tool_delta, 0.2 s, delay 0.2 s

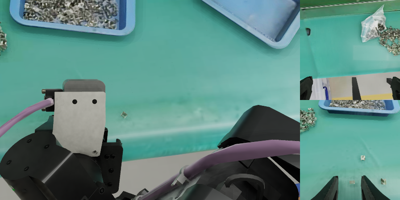R 47 691 284, -8 56 83, 99 -1 10, 25. L -298 398 245, -6 87 49, 99 1 11, 90. Camera 714, 19 89 42, 98 -21 0

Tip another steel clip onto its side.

R516498491519501487501
